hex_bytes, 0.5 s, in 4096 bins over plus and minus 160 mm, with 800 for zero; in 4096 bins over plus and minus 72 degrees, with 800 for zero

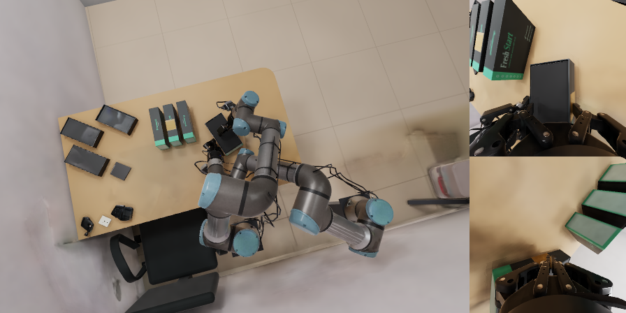R -107 1393 335, -11 61 78, -69 -61 38, 6. L -38 1380 382, -37 90 -24, 75 44 49, 88. Camera 1441, 0 98 18, 100 0 0

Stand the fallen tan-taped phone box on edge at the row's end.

855784878800800800EEE8006B76F2800800800000
